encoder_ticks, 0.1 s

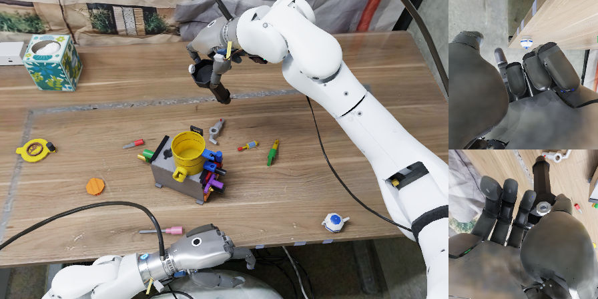R joints -9 -31 -39 -106 -48 1 68, 612 -16 283, -5 36 -93, 92 38 9, 55, tips -68 131 239, -67 203 238, -92 134 186, -105 129 163, -107 127 139. L joints 64 39 35 -99 53 -46 13, 236 -73 65, -7 -63 -77, 70 -58 41, 22, tips -70 145 218, -69 178 219, -36 153 135, -15 153 131, 1 157 123. Camera 23 -17 876, 55 -3 -84, -5 -100 0
1941,1696,1610,838,1507,2063,2824,55,-68,131,239,-67,203,238,-92,134,186,-105,129,163,-107,127,139,2774,2490,2449,921,2646,1527,2200,22,-70,145,218,-69,178,219,-36,153,135,-15,153,131,1,157,123

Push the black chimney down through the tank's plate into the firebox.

1965,1726,1585,850,1533,2019,2821,11,-68,131,239,-68,202,238,-92,134,186,-105,129,162,-107,127,139,2774,2490,2449,921,2646,1527,2200,23,-70,145,218,-68,177,218,-36,153,135,-15,154,131,1,157,123
